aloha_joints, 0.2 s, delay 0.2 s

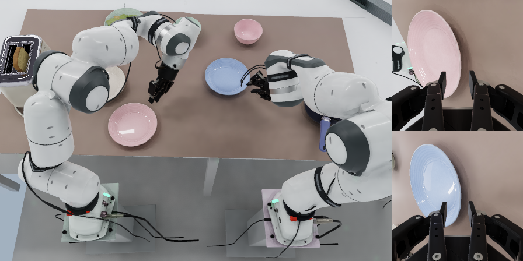R joints 19 -10 -1 -154 92 161 -25, 459 -241 67, 44 50 -75, -48 -57 -67, 36. L joints -22 25 -19 -100 10 82 -91, 384 164 67, -51 44 -74, 56 -48 -67, 35. Camera -254 -12 1130, 43 0 -90, 3 -100 1
[-0.390, 0.438, -0.331, -1.754, 0.168, 1.437, -1.591, 0.40, 0.335, -0.183, -0.022, -2.688, 1.600, 2.812, -0.439, 0.41]

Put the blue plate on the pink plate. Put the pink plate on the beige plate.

[-0.379, 0.401, -0.324, -1.884, 0.166, 1.534, -1.587, 0.41, 0.360, -0.047, -0.015, -2.598, 1.779, 2.821, -0.598, 0.41]
